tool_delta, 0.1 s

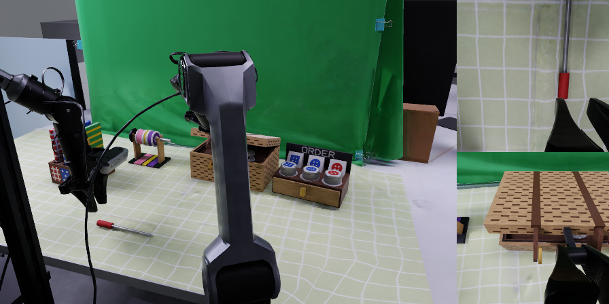R -20 325 883, 26 75 61, 92 0 -40, 20. L -296 427 709, 20 98 -6, -30 0 -95, 28. Camera 490, 0 39 92, 100 0 0

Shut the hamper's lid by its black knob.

R479498509500493500494 L500500500500500500501
